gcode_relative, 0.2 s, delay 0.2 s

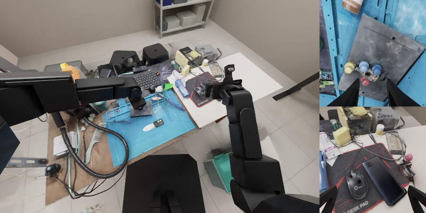R 555 -270 158, 84 -9 -54, 0 -99 16, 99. L 513 129 39, 0 -1 -100, -88 -47 1, 38. Base. Camera 217 23 565, 48 -2 -87, -3 -100 0

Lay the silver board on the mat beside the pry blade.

T2 G91 G1 X0.2 Y0.1 Z-0.7 A0.0 B-0.2 C-0.2 S38.5
